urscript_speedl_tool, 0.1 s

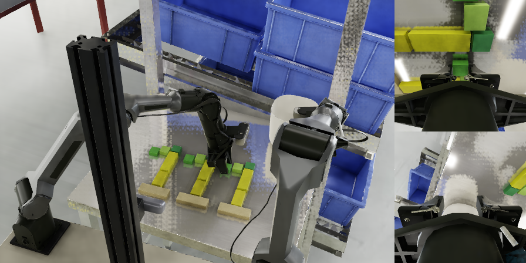R 288 781 881, -1 91 41, -100 0 -3, 53. L 75 868 939, 27 96 -9, 32 0 95, 26. Camera 887, 0 62 78, 100 1 0

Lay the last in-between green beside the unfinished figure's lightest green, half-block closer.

speedl(in_tool([0.000, 0.000, 0.000, 0.00, 0.00, 0.00]), a=5) # right
rq_move(94) # right
speedl(in_tool([0.000, 0.000, 0.000, 0.00, 0.00, 0.00]), a=5) # left
rq_move(202) # left
